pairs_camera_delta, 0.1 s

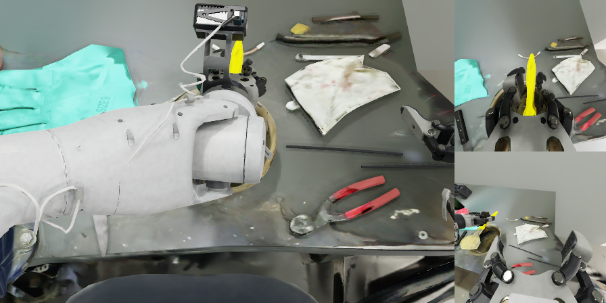R 280 -73 715, -30 -79 54, 96 -24 17, 120. L 12 -127 845, 9 -51 86, 100 5 -7, 21. Camera 875, 8 -36 -93

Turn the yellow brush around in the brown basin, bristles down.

L: position x=-1 y=-7 z=-2 rotation rx=+2.2 ry=-0.9 rz=-1.0 grip=-21
